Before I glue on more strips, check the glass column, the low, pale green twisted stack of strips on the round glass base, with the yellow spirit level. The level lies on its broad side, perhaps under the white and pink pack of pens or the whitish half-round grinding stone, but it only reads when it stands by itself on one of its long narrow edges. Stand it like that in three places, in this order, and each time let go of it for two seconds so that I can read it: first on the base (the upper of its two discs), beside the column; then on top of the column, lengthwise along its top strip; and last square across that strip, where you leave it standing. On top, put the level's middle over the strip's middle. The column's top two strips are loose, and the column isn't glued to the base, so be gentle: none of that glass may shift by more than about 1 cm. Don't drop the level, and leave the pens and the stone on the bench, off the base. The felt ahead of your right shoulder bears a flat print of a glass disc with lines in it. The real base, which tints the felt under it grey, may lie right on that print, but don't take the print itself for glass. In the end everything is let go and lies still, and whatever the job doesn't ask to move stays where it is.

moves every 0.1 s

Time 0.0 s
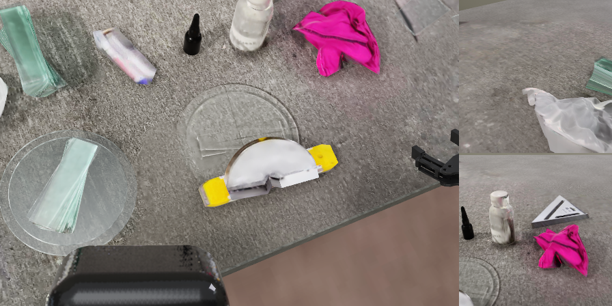C565 R596686342466558574590497544062e593667250 L389687327526558577595501468062e405670244

R498500500499498498500 L505500500499499499500
R496501501498495497500 L509499499497499499500
R491501502497490493500 L519500498494499498500
R488502502497487491500 L525499498493498497500
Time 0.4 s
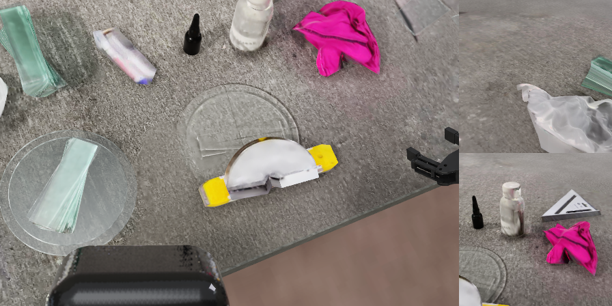C565 R594687342464561570586494550062e595665252 L392687327526561575595497470062e405670244

R487502502496486490500 L532499498492497496494
R488502502495486490500 L535499497490496496494
R493500502497491493500 L523499498494499498500e496498497
R493501502498491493500 L522498500494499498500e493496497
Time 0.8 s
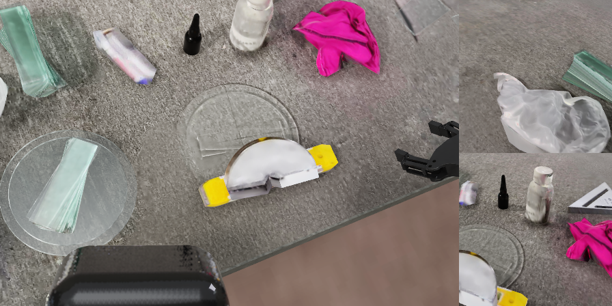C565 R589688343461570559574486566062e599660258 L406686326527568568596487475057e406671247

R490503501496487491500 L527498500491495496500
R492501502497491494500 L521498502495499498500
R494500502498491494500 L520498506495499498495e491493508
R490503501496488491500 L528498509491496496495e487488515
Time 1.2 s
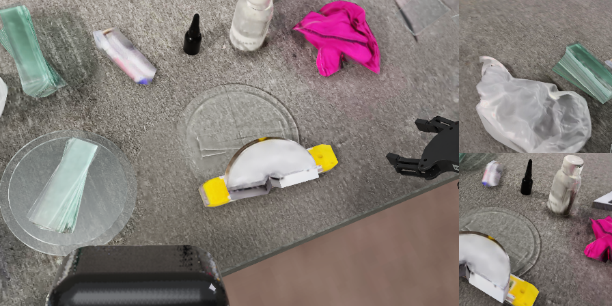C565 R586689343460577550561482577062e602657263 L417686327528574561596478482054e404669250

R492500502497491493500 L520495509495499499500
R493500502498491494500 L519496510495499499500
R491502501496488492500 L527499510491496497500
R492500502497491493500 L522496509495499498500e489486516
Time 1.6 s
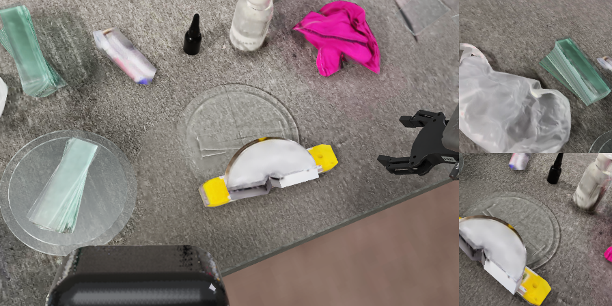C565 R582689344461583541548480586062e603652270 L427685331529578555595473488053e402665260

R493500503498491493500 L522496506495499498495e487484512
R490503501496487491500 L526497503491496497495
R492500502498491494500 L521496503495499498500
R493499503498491494500e504487511 L521497500495499498500e495487515
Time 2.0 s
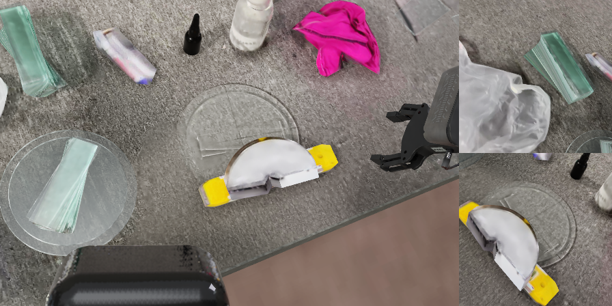C565 R578690344464588532533480592062e604649276 L436684332531582548594468495048e400660267

R491502501496488491500e503483516 L529499495491496496500e495483519
R493499503498491493500 L522495498495499498500
R493499503498491494500 L521496496495499498495
R492502501496488492500 L528498491492497497495
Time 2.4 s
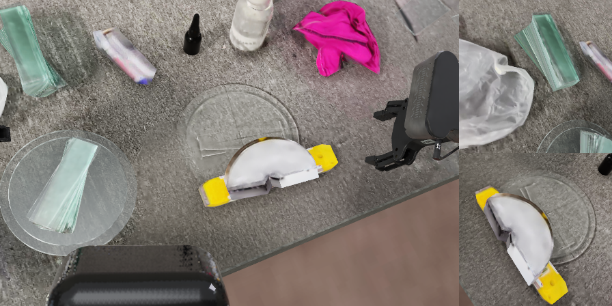C565 R575691345469592523517481597062e604644282 L446684330533585541593463503046e399655274

R492500502498491494500 L525497493494499497500e496485513
R493500502498491493500 L525497492494499497500e493482510
R492502501497489491500e497483517 L526497490493497497500
R491499503498491494500e499483513 L524497492495499497500
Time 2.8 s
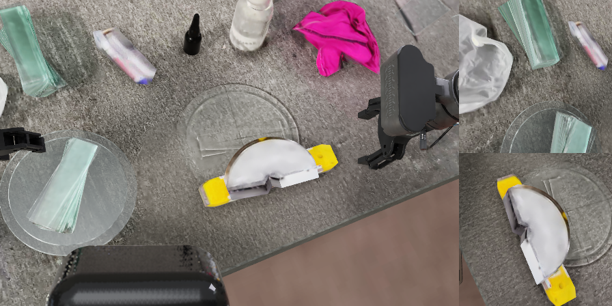C565 R572692345476596516501484599062e601639289 L457683327536587534591459510044e400650280

R493499503498491494500 L525498490494499497500
R492501503497488492500 L530498486491497496500e505485516
R492500503497491493500 L526497489494499497500e499483512
R491500502497491494500 L521496494495498498494
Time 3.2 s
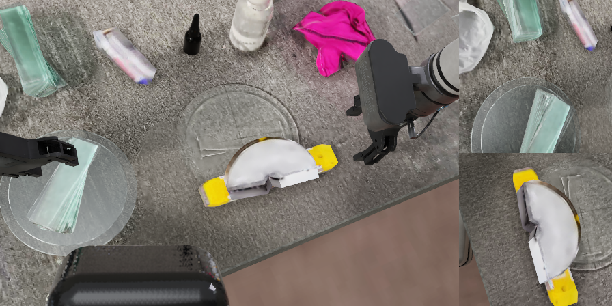C565 R569692346483598510488488599062e599635294 L467682323539588527588456517044e402646285

R491501501497490493500 L523497494494498497494
R491500502498491494500e492486513 L525497493494499497500
R495500502499495496500e498488506 L515499495496499498500
R497499502499495496500 L512499497497500498500e500492505
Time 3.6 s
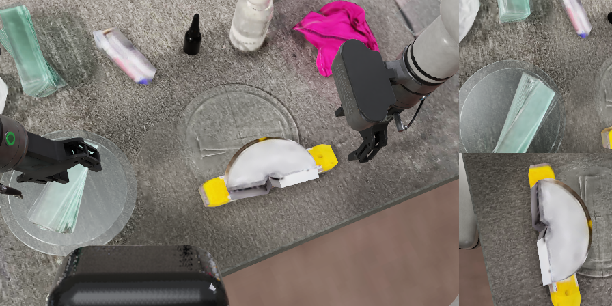C565 R566693346490599505476493597062e595631299 L474681321541589522586454523039e407645290

R496500501498494496500 L512500498496499498500e499491505
R494500502498494496500 L512498500497499498500
R495501501499495497500 L510498499498499499500
R496500501499496497500 L509499498498499499500
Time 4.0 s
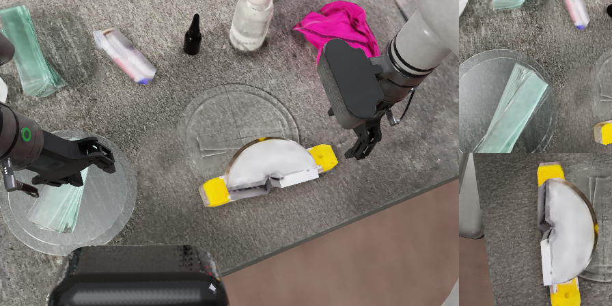C565 R564693346496600502468497595062e592629302 L479681320543588518584454527039e408643292

R498500500499497498500e498491503 L507499499
R497500501499497498500e499490503 L506499499498500499500
R499499501499497498500 L506499499
R497499501500497498500 L506500499498500499500
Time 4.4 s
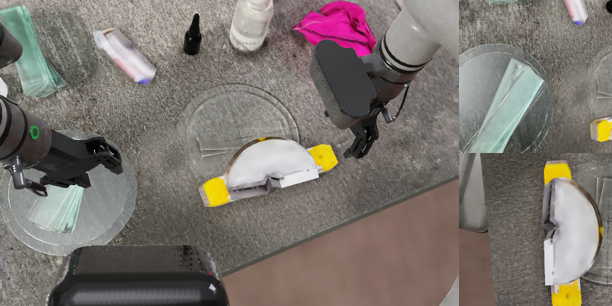C565 R563693347498600501464499593062e591626304 L481681320544588516584453528039e409642293

R498500501499497498500 L507500499
R498501500 L505500499
L502499500
hold
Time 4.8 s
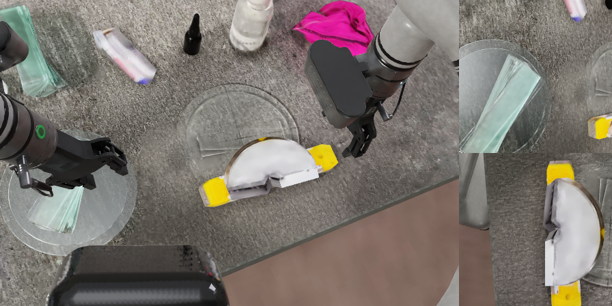C565 R563693347500600500462500593062e590626305 L483681320544588515584453529039e410642294

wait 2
R501506501
R502512502
R502525502
R503532501
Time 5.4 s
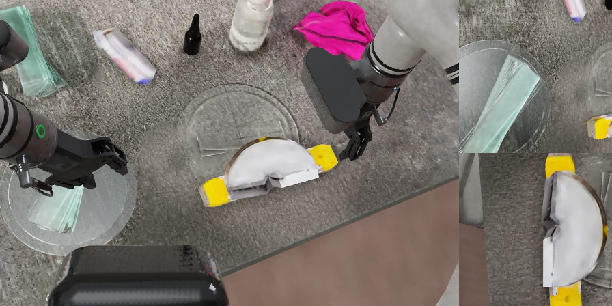C565 R563698348500600500462500592062e589628304 L483681320544588516584453529039e410642294

R502525499500499500500
R501520499
R500519500
R501518499
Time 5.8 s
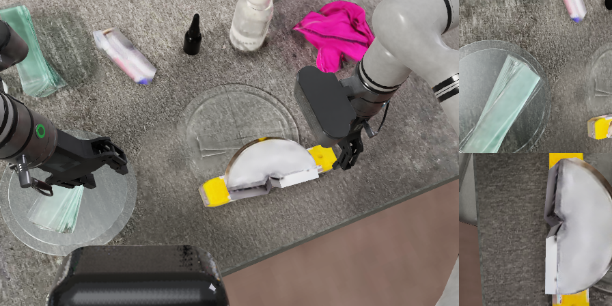C565 R563707348500600501461499592062e589633303 L483681320544588516584453529039e410642294

R501515500
R501512500
R501509499
R501507499
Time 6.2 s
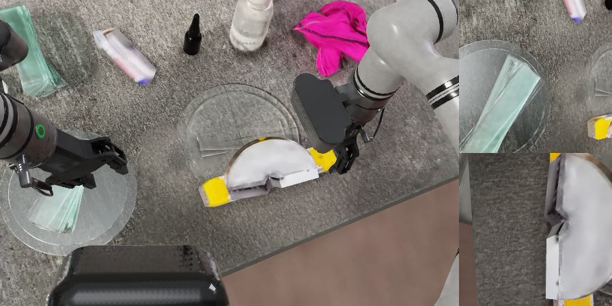C565 R563712348500600501461500592062e589636302 L483681320544588516584453529039e410642294

R501507499
R501507499
R501507499
R501507499
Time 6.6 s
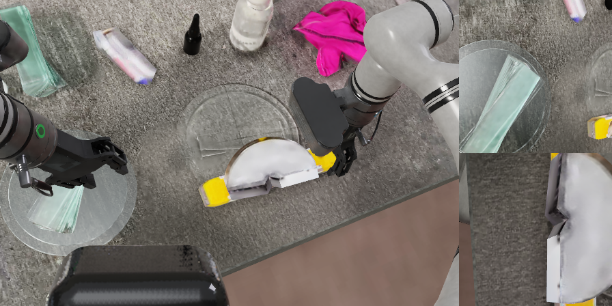C565 R563714348500600501461499592062e589637302 L483681320544588516584453529039e410642294

R501505499
R502503499
R501502500
hold
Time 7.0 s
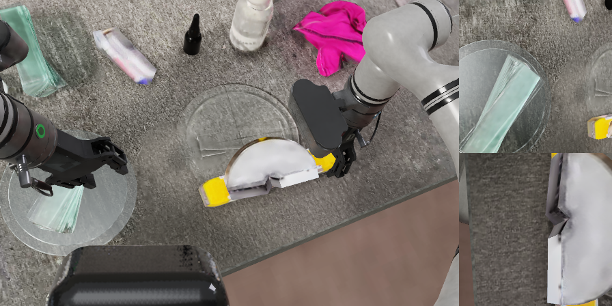C565 R564715348500600500461500592062e589637302 L483681320544588516584453529039e410642294

hold
hold
R501502500
R501504500
R501506499
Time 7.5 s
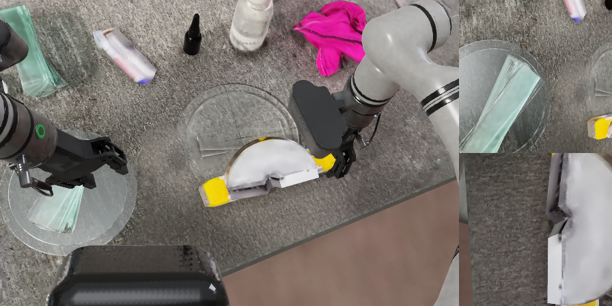C565 R564716348500600500461500592062e589638302 L483681320544588516584453529039e410642294

R500506499
R500505499
R500505500
R500506500
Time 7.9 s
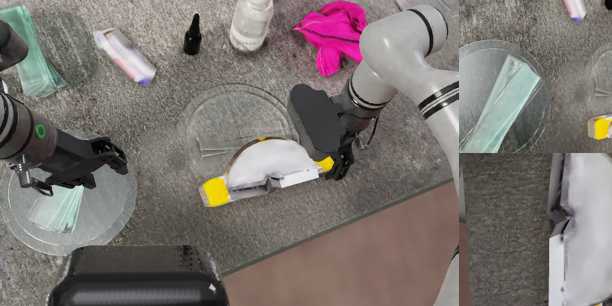C565 R564718348500600500461500592062e589639301 L483681320544588516584453529039e410642294

R500506500
R500504500
R500503500
R500503500
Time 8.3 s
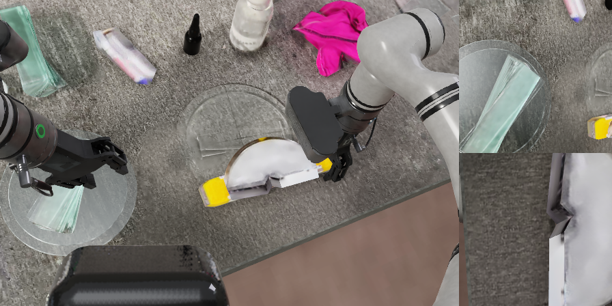C565 R564719348500600500461500592062e588639301 L483681320544588516584453529039e410642294

R501504499
R501504499
R500500500
hold
R500499500
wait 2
R500498500
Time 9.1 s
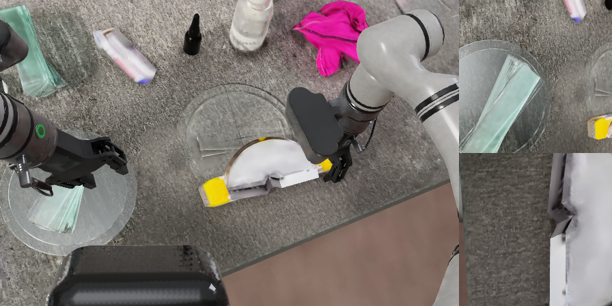C565 R564720348500600500461500592062e588640301 L483681320544588516584453529039e410642294

R500498500500500500460
R499498501500500500460
R499499501500500500460
R499499501501500500460
